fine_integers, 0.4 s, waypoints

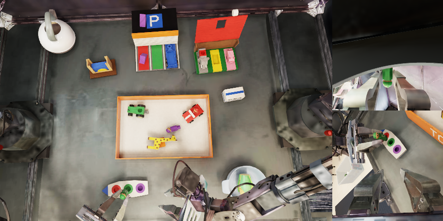R -224 1 84, 1 80 -60, 72 -42 -55, 35. L -209 125 63, 78 -62 -4, 62 77 17, 17. Camera -108 -17 725, 22 1 -98, -4 -100 -2
-22379,125,8425,-20768,-8731,-4523,3549,-20938,12509,6295,6651,14801,-3906,1684

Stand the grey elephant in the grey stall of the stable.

-22613,304,8595,-20611,-8783,-4541,3606,-20797,11783,6284,6622,14824,-3689,263
